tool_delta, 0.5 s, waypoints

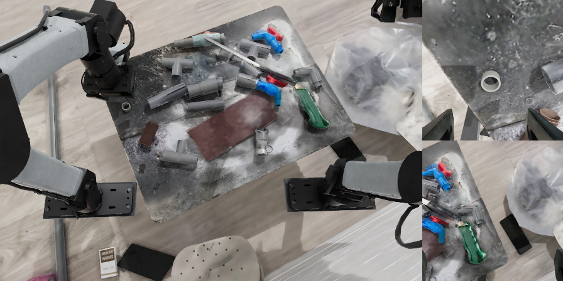R 340 408 370, 1 88 47, 100 -1 0, 98. L -214 660 327, 0 100 -1, 100 0 -1, 58. Camera 731, 2 95 31, 100 -2 0

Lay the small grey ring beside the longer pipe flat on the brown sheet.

L498502554500500500487
